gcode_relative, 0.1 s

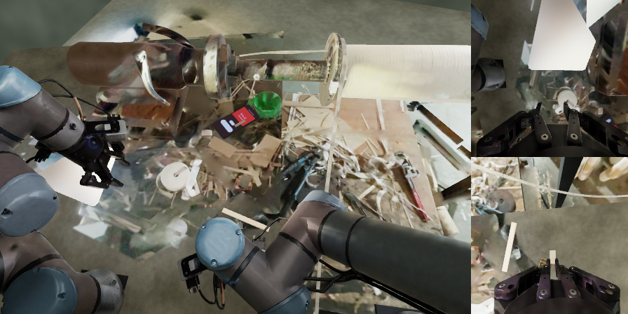R 132 62 49, 2 8 -100, -100 7 -2, 13. L 292 340 189, 0 -17 -98, 100 -2 0, 51. Camera 56 -22 759, 47 12 -87, 12 -99 -7

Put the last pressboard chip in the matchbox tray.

T1 G91 G1 X8.4 Y13.8 Z-0.7 A0.8 B0.1 C-3.3 S11.4
T2 G91 G1 X0.0 Y0.0 Z0.0 A0.0 B0.0 C0.0 S51.2
